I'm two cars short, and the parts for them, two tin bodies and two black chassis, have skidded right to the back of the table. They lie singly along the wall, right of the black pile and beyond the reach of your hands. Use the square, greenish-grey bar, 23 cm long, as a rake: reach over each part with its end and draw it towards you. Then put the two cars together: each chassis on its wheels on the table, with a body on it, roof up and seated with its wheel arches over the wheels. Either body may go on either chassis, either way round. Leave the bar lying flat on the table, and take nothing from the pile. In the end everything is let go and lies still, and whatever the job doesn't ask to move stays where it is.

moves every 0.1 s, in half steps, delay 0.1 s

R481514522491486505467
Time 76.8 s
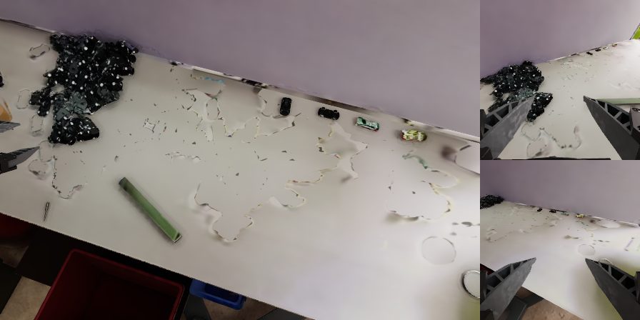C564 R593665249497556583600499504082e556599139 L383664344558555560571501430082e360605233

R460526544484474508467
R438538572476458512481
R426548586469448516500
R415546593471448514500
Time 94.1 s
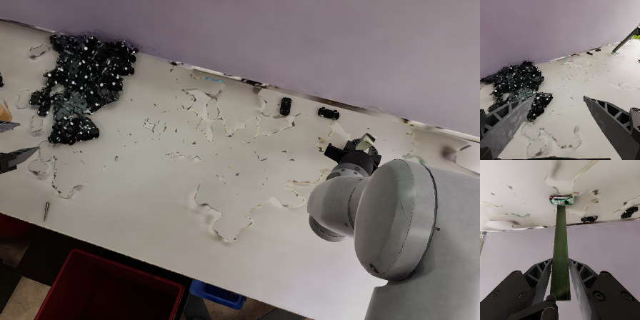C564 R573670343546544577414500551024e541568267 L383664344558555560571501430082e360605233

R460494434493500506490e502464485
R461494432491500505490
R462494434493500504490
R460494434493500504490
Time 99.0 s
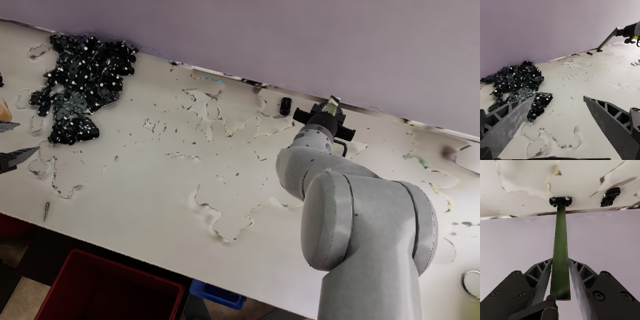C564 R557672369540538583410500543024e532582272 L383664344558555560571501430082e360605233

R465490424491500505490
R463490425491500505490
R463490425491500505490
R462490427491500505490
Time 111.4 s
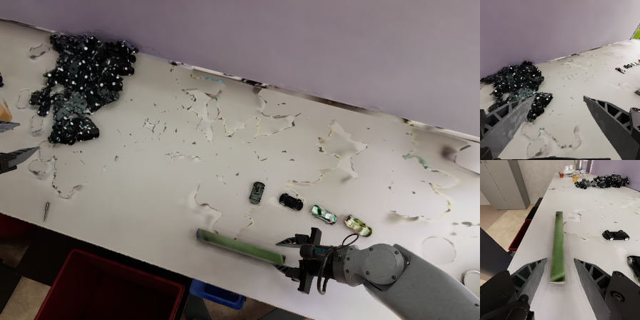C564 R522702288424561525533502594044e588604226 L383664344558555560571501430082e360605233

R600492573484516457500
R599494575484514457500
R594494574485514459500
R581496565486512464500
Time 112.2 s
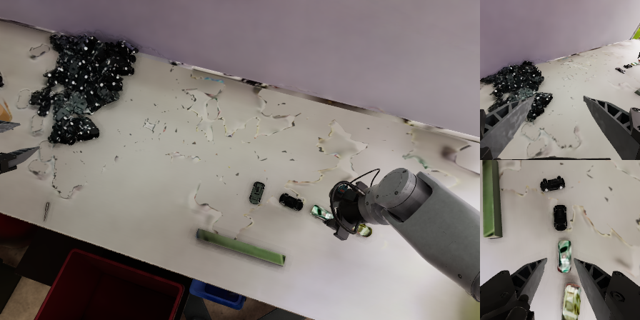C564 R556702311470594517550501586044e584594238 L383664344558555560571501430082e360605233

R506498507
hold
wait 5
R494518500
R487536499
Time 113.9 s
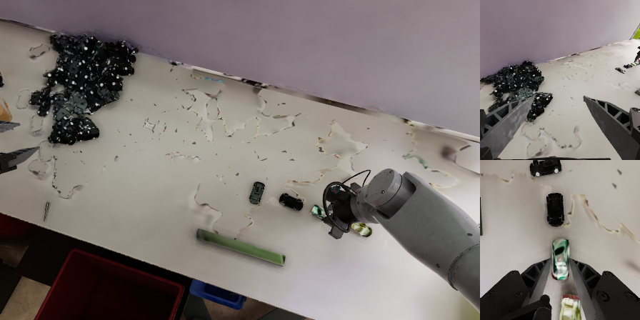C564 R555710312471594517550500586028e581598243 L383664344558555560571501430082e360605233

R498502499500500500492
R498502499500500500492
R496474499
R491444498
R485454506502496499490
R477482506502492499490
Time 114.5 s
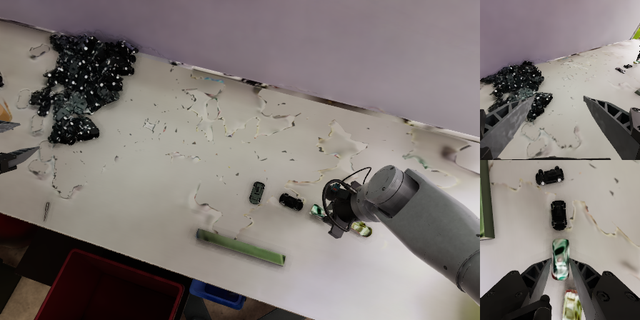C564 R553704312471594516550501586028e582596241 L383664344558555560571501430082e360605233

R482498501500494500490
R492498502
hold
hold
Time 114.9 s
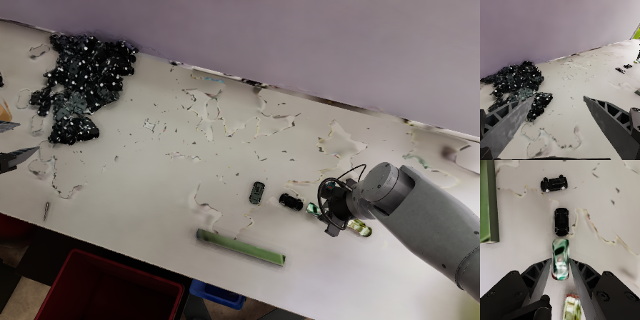C564 R551703312470594516548501588028e581595243 L383664344558555560571501430082e360605233

R475498515
R450500530502496499490
R431502537502494499490
R429504537500494500490
R444508529
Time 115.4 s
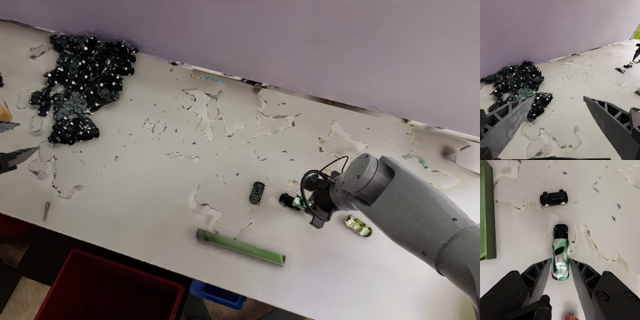C564 R541703317470594516546500589028e577596247 L383664344558555560571501430082e360605233

R460512519
R482520509
R493522504
R500520500
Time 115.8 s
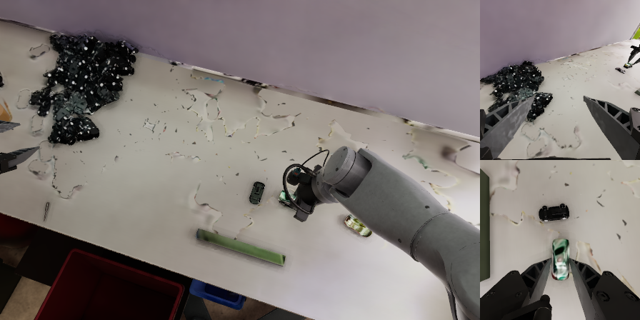C564 R534706321470594515544500590028e573599252 L383664344558555560571501430082e360605233

R500514500
R502508499
R502504499
hold
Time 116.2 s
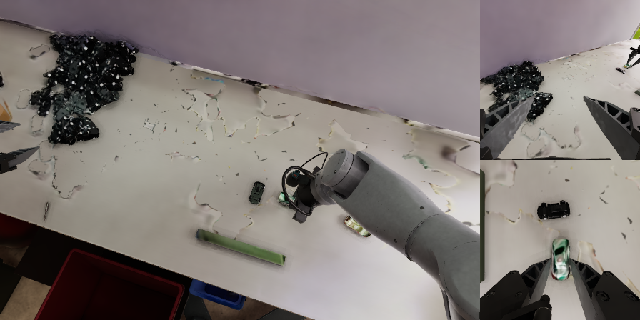C564 R534708321470594515545500590028e572600252 L383664344558555560571501430082e360605233

hold
R504502501
R504502501
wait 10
R500498500500498500517
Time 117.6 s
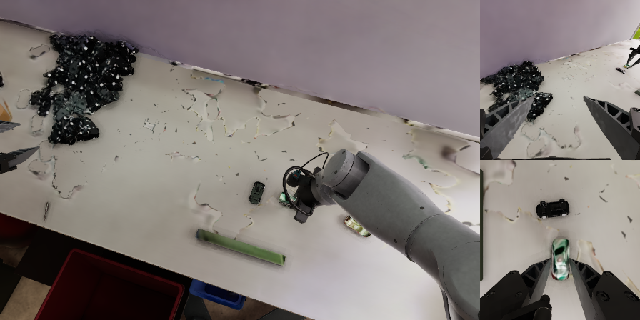C564 R534708321470594515545500589028e572600252 L383664344558555560571501430082e360605233

R500498500500498500517
R500500500500500500511
hold
hold
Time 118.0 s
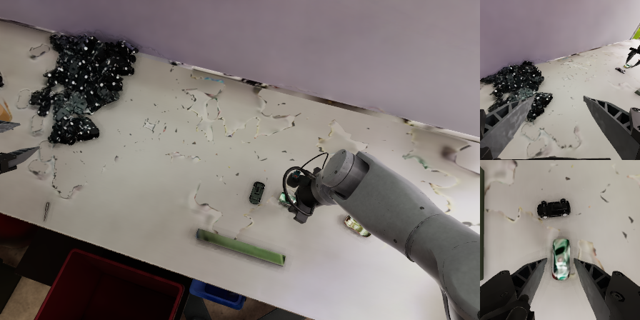C564 R534708321470594515544500590044e573599252 L383664344558555560571501430082e360605233

hold
R502478499
R506456498
R506452498
R506460498
R502478499
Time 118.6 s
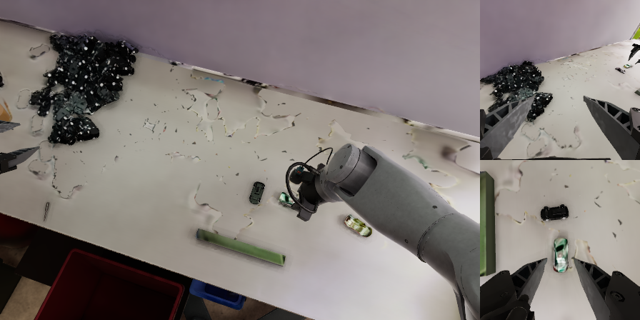C564 R535702320470594515544500590044e574596251 L383664344558555560571501430082e360605233

R500492500
hold
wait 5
R528500488500504500500
R558502476500508500500
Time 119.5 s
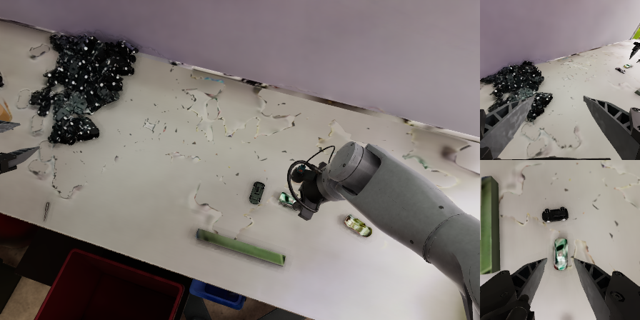C564 R536700320470594515544500590044e576595249 L383664344558555560571501430082e360605233

R597504462500514500500
R618504452500518500500
R627504448500520500500
R624504446500520500500
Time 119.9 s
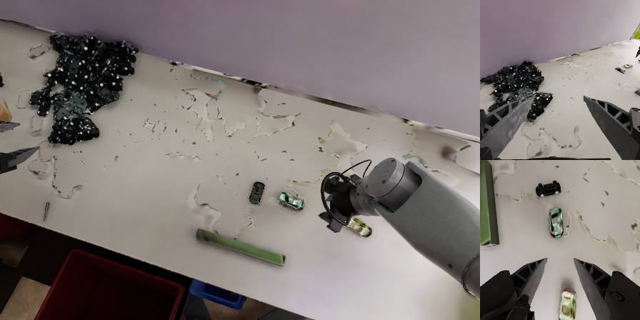C564 R555700312471594518552500585044e583594239 L383664344558555560571501430082e360605233

R612504454500518500500
R599504461499516498500
R571502473499510498500
R551502480500508500500
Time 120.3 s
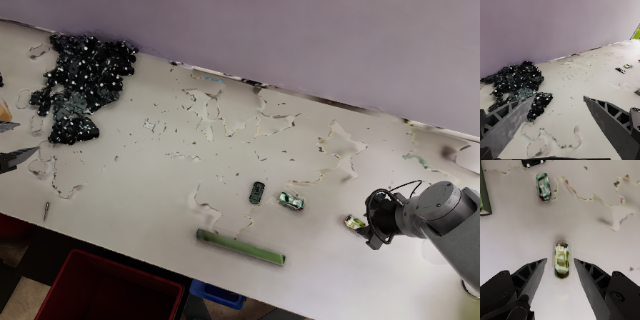C564 R575701304473594521561500579044e589593229 L383664344558555560571501430082e360605233

R528500490
R513502494
hold
hold
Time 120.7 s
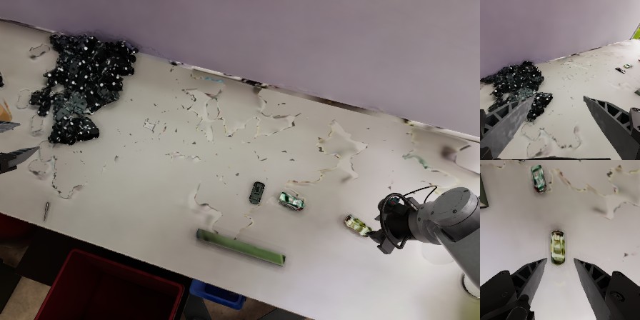C564 R580701302474594522563500577044e589593227 L383664344558555560571501430082e360605233

hold
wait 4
R491520498500496500500
R482536496500492500500
R484538496
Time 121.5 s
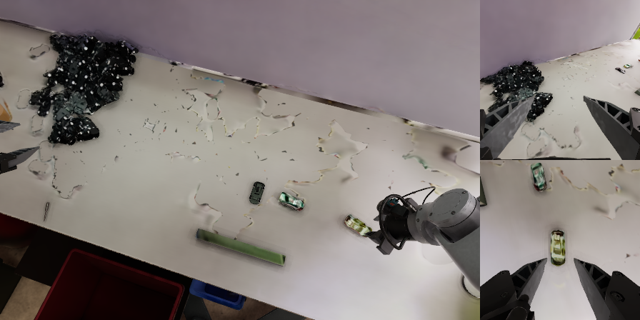C564 R579703302473594522562500578044e589594228 L383664344558555560571501430082e360605233

R494532500
R497522503
R497516503
R497508505500500500476
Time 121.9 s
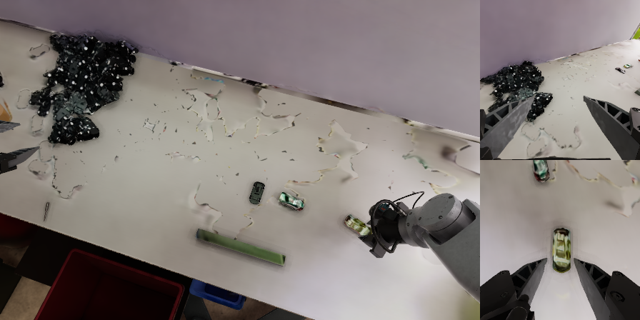C564 R578709301473594521561500579044e588597230 L383664344558555560571501430082e360605233

R499504502500500500476
R499500502500500500487
R499500502500500500492
R499500502500500500492
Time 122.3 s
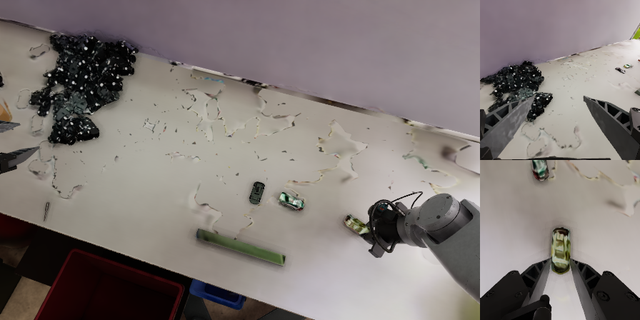C564 R578710302473594521561500579028e587598231 L383664344558555560571501430082e360605233

R498500501500500500492
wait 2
L530500490497502490462
L560500478497504480462
L594504465494508470477
L613504458494510462495
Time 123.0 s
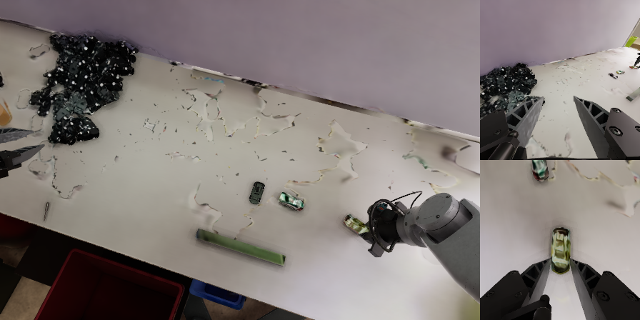C564 R577710302473594520561500579028e587598231 L394663340567548557569490428045e360607231

L623504455494510460500
L623506455492510461500
R496472501501500502490 L624504454492510461500
R490444501500500506490 L623504455494510460500
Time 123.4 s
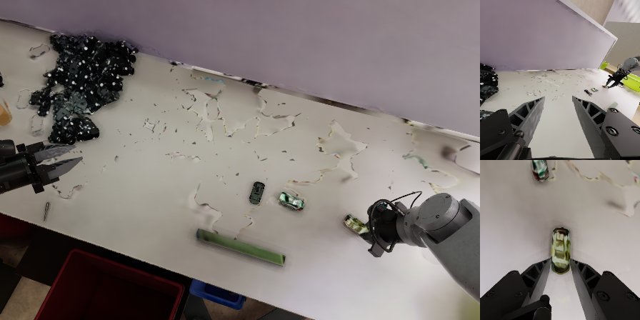C564 R577708301472594520561501579028e588597230 L419664331582529550557468425045e361612230

R455426508499500527490 L624502453494510460500
R419426513498502546490 L624502454492510461500
R406430513496502555490 L624500454494510460500
R403436507495500557490 L625500456494510460500
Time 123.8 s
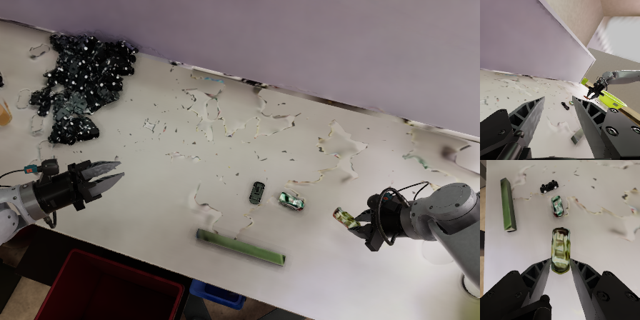C564 R564695302450585518559518579028e589595229 L441665323589509544543452424045e364620231

R398440506493500558490 L625498456493510458500
R396440507493500558490 L626496458493510458500
R396440507495500559490 L624498459493510458500
R396442505493500560490 L622498459493508458500
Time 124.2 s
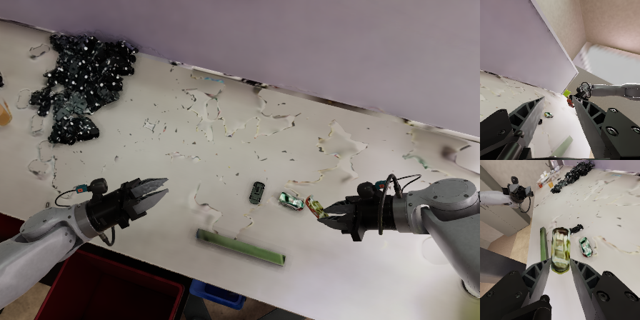C564 R542680304418555515545545577028e587600232 L467665314592485537521438424045e375636231

R397444502493500558490 L622500459493508458500
R397444502493498558490 L622500459493508458500
R409452501494498549490 L608490478494506470500
R422462502494500541490 L595482493497504480500
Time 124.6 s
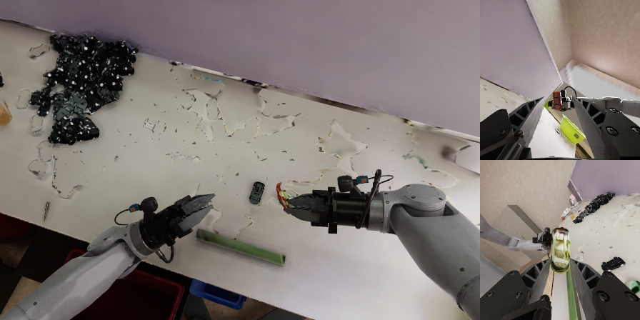C564 R522667305402517514522563574028e583609235 L491665305586461533498432427045e393652230

R442470501496498532490 L566478505499502490500
R458480499497498521490 L546482510
R480490501499500511490 L521488509
R492496500 L508492500
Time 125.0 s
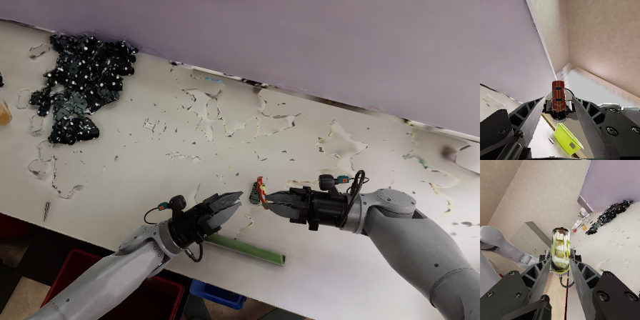C564 R511661306401497514508569572028e580614237 L504661306584456533493432427045e402657232

R498498501
hold
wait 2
L516494504
L532486510498500499500
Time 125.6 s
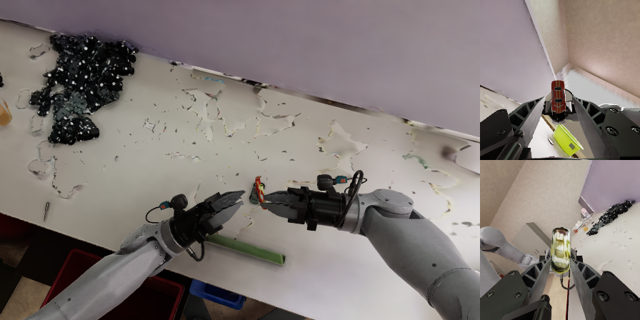C564 R511661306401496514507569572028e580615237 L505661306584457533493431428045e403657233

L530482513
L523486508
L517490508
L514492507
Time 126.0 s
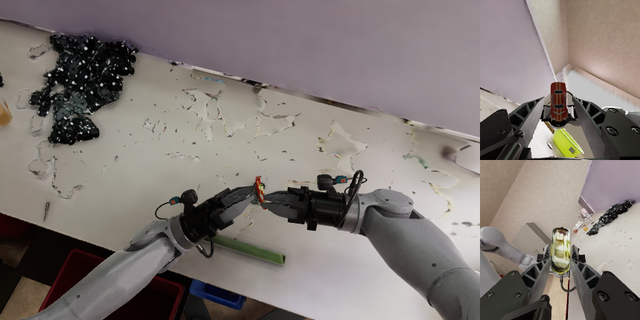C564 R511661306401496514507569572028e580615237 L509658308583456533492431428045e406658234

L509496504500502500475
L504498501500502500475
L500500500500500500487
L500500500500500500492
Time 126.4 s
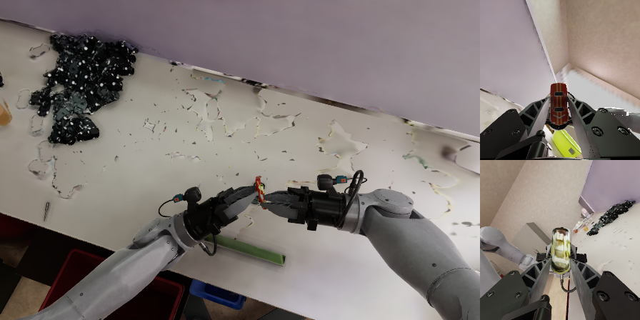C564 R511661305401496513507569572028e580615237 L511658309584456533492431428029e407658235

L500500500500500500492
L500500500500500500492
R500502500500500500516
R500502500500500500516
R500500500500500500511
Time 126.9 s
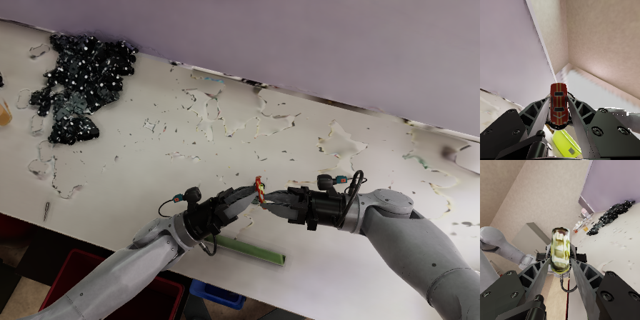C564 R511661306401496514507569572042e580615238 L511658309584456533492431428029e407658235

hold
hold
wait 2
R532500496 L478514494494502508490
R565502489 L458530489489506513490
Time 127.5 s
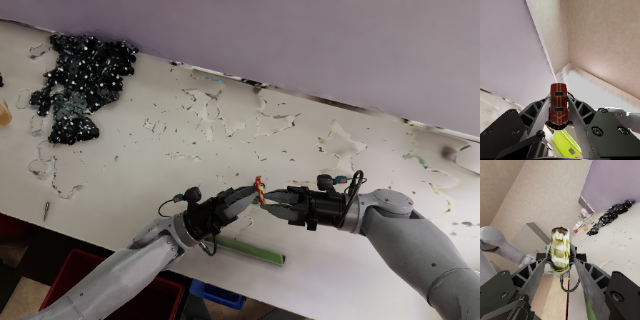C564 R511661305401496513507568573043e580614237 L511658308584457533492430429029e406658235

R599518482509510473500 L467536500473512532490
R613530474516516450500 L489536513458520551490
R623516471521520440500 L495522512461522556490
R616516469524522436500 L495524512463520557490
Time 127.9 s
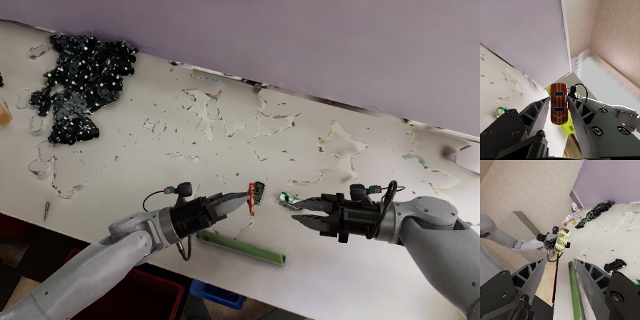C564 R533667300406525522532555577043e588605224 L506668309596498527512413453029e394652237

R612512468526522435500 L497524513468518560490
R612512468526522435500 L498526515475516562490
R596508472522520444500 L502528514484512564490
R582506474519518454500 L506534513489510567490
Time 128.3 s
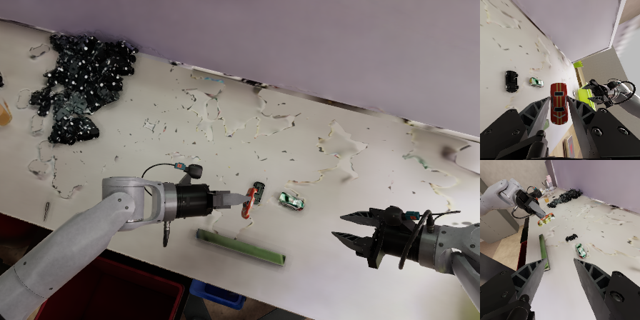C564 R553672295427556540559522577043e594595205 L505677310589543513545416469029e393650247

R557504481514512467500 L510542506496508571490e545482608
R540502485508508477500 L510552506504504578490e558476617
R518502491503504489500 L505562505517500580490e577486593
R503498497 L512560499526498574490
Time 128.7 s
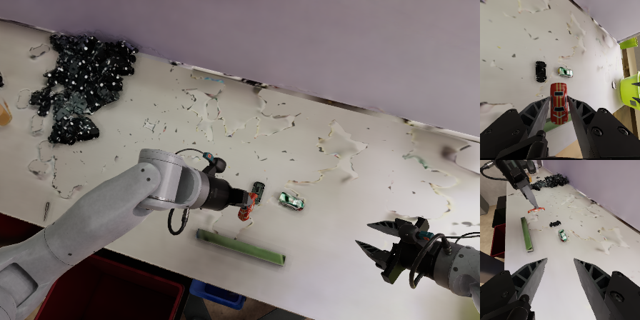C564 R564673292445567550568501573043e593593192 L505688312555583511581450470029e403649264

L516552492526498557490
L514548490525496547490
L510542491518498530490e549494522
L511536489510500516490e525488522
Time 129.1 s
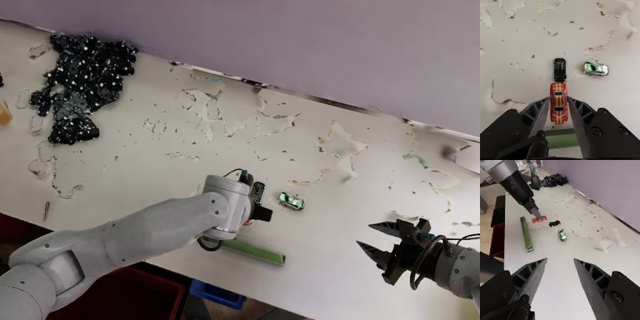C564 R564673291446567550568500573043e593593191 L507701310516594530594495468029e420650272

L497520505507500511490
L500508500
L499500504
hold
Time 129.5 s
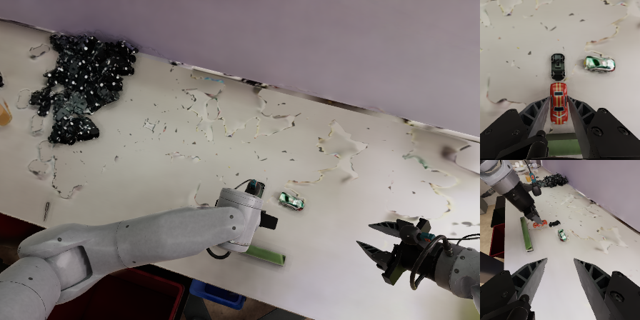C564 R564673291446567550568500573043e593593191 L506703310511594533595500467029e423648274

hold
L508502529
L516502554500496500490
L521500573500492500490
L524500576500494500490
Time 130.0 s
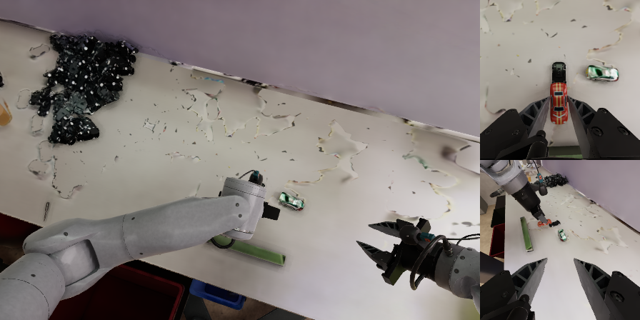C564 R564673291446567550568500573043e593593191 L509704317511594533595500469029e426647276

L518504559e527474530
L511508541500496500490e517478524
L504516522
L502518508
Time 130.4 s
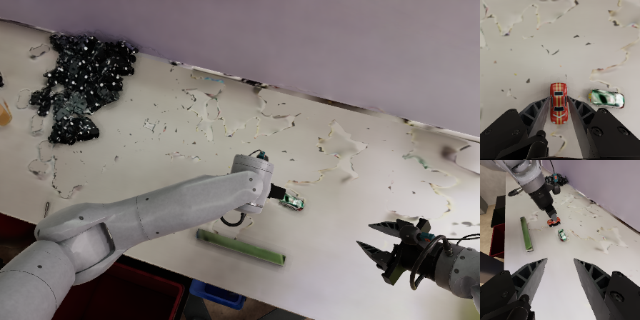C564 R564673291446567550568500573043e593593191 L512706328510594533596500472029e431643281

L500518500
L499514498
L499508498
hold
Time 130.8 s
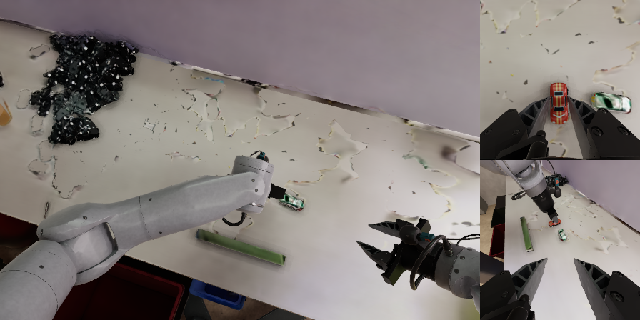C564 R564673291446567550568500573043e593593191 L512708328510594533596500472029e432643281

hold
hold
L499502498500500500517
L500500500500500500517
L500500500500500500511
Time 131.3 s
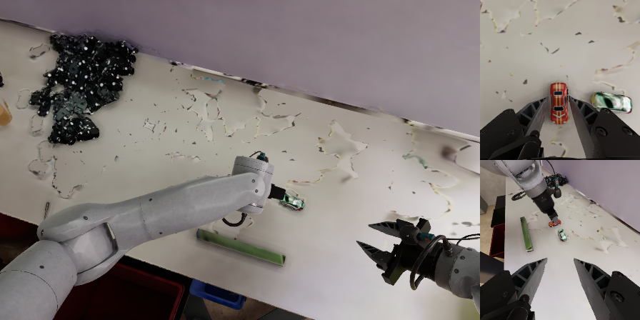C564 R564673291446567550568500573043e593593191 L512709328510594533596500472043e432643281

hold
hold
hold
L498476494
L497454490
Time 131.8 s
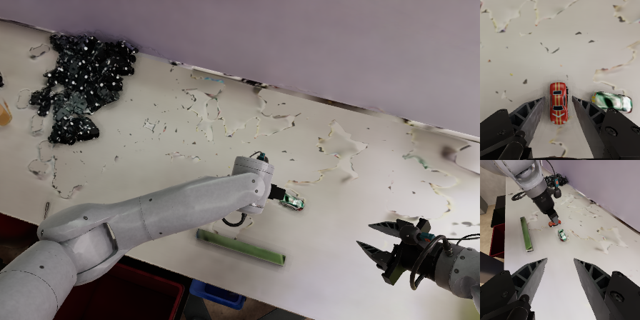C564 R564673291446567550568500573043e593593191 L512707328509594532596501472044e432643281

L499426490
L497410488
L500410492
L500418492e472412574
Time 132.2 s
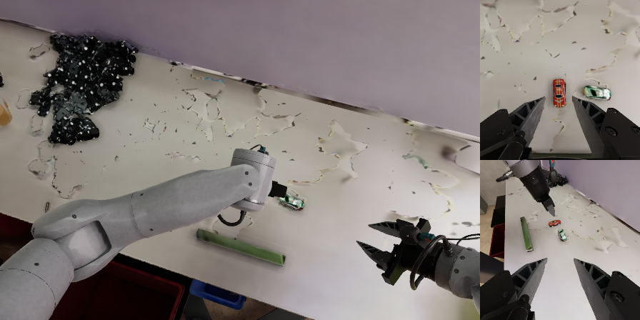C564 R564673291446567550568500573043e593593191 L511694324509595531596500472044e430640283

L493434504
L492450510507502502500
L496478501
L499490502
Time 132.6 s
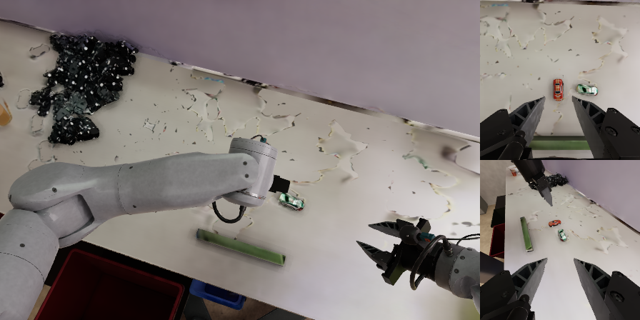C564 R564673291446567550568500573043e593593191 L511683323510594532596500472044e427628293

L498498501
hold
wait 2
L499528504496500493500
L500556508493498487500
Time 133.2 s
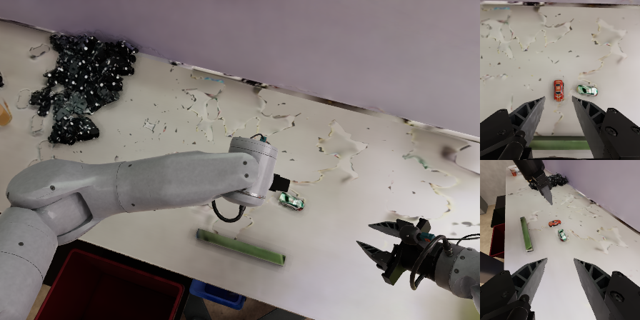C564 R564673291446567550568500573043e593593191 L511683324511594532596498471044e426627293

L490576511491496488500
L492578510490496486500e473508493
L490564509491496490500e480502495
L489544511495498495500
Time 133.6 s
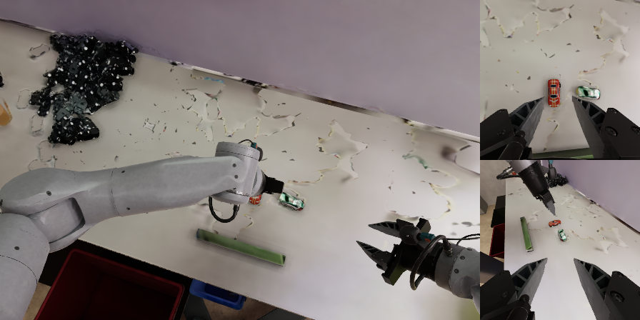C564 R564673291446567550568500573043e593593191 L512696325521594527595486473044e422630291

L495522505
L494510502
hold
hold
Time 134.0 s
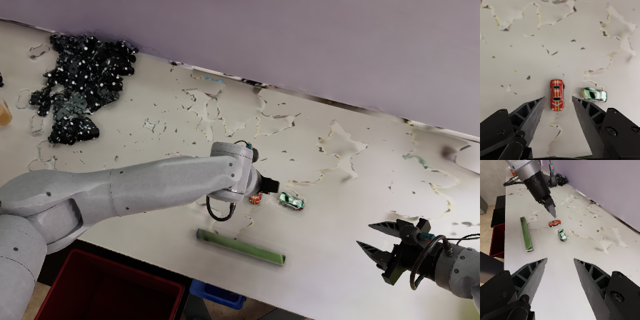C564 R564673291446567550568500573043e593593191 L511700326523594525595484474044e421631291

L501522502
L503542503501498502500
L504542499
L506530498
L502520501
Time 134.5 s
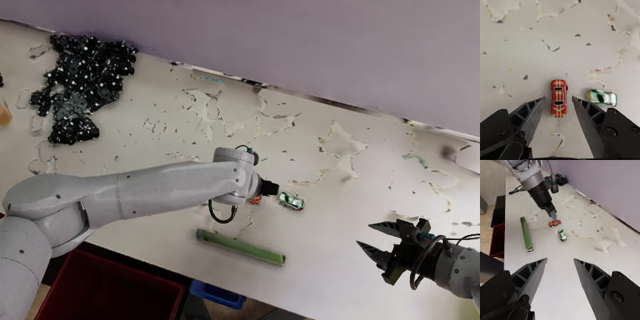C564 R564673291446567550568500573043e593593191 L511707327522594526596485475044e422632290

L502518501
L502510499500498500475
L501504498500500500475
L503500497500500500487
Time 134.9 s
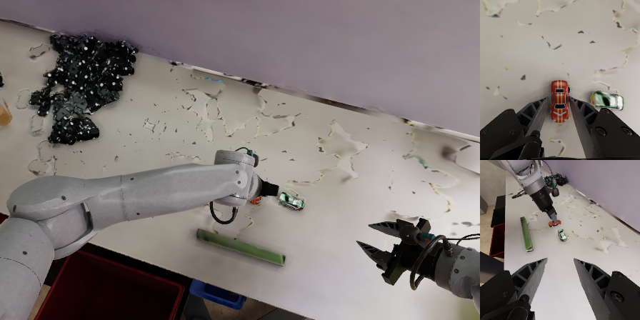C564 R564673291446567550568500573043e593593191 L511709328522594526596485475031e423633289

L502500499500500500491
L502500499500500500491
L502500499500500500491
hold
L498478499
L494458500
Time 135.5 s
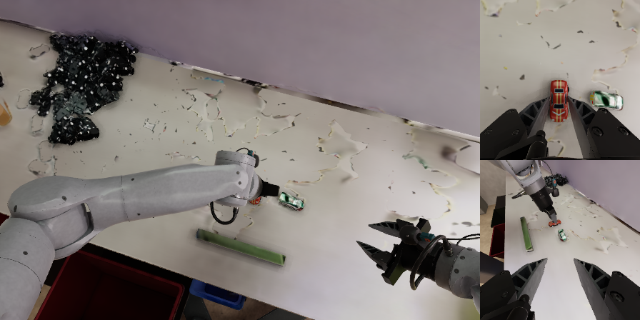C564 R564673291446567550568500573043e593593191 L511709327521594525596485475029e423633289

L491462475505504505490
L484478446509508512490
L484496426507510513490
L484502426507510513490
